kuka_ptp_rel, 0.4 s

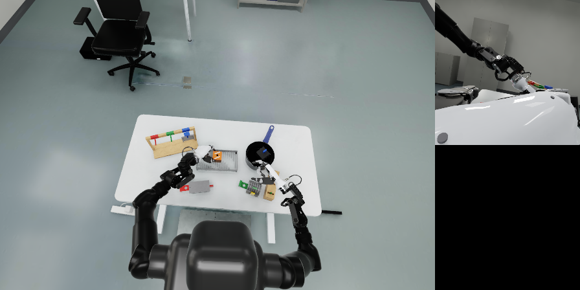R joints 8 -26 79 84 -64 27 14, 407 -159 179, -5 96 27, 98 0 20, 70, tips -52 92 196, -52 192 182, -63 128 153, -84 130 144, -104 131 134. L joints -53 11 -30 -61 80 -7 24, 530 43 34, 2 -81 -59, 100 3 0, 51, tips 39 116 194, 42 190 192, 56 130 159, 76 134 150, 96 137 141. Camera 67 10 1147, 43 2 -90, 7 -100 2

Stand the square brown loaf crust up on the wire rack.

R: GRIP(74.1)
L: PTP_REL {A1 0.37, A2 -0.67, A3 0.37, A4 1.40, A5 0.48, A6 0.52, A7 -1.14}
L: GRIP(3.4)
